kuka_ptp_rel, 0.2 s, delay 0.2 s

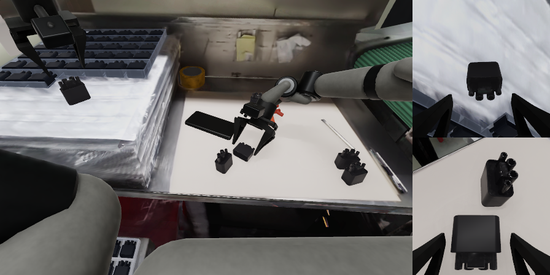R joints 59 170 60 -82 82 -43 -86, 451 -56 31, -57 45 -68, 62 79 0, 66. L joints 7 134 31 -98 40 -53 -88, 468 349 261, 0 3 -100, -64 77 3, 62. Torso joints 522. Base. Camera 62 59 458, 70 -1 -71, -1 -100 0

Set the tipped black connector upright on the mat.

R: PTP_REL {A1 0.11, A2 0.00, A3 0.16, A4 -0.15, A5 -0.55, A6 0.38, A7 0.28}
R: GRIP(37.2)
L: PTP_REL {A1 0.00, A2 0.07, A3 0.00, A4 0.13, A5 0.18, A6 -0.08, A7 -0.12}
L: GRIP(62.3)
